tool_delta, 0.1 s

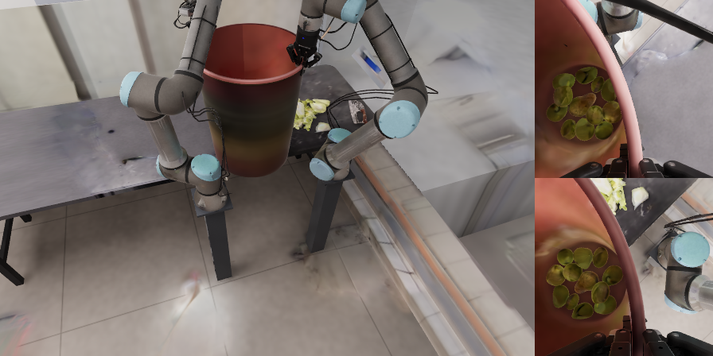R 138 694 1141, -7 100 4, 89 8 -45, 8. L -237 697 1335, 7 100 -3, -89 8 45, 8. Camera 1251, 2 75 66, 100 -2 0

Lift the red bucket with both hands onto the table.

R557429513499498486492 L497570502499500486492
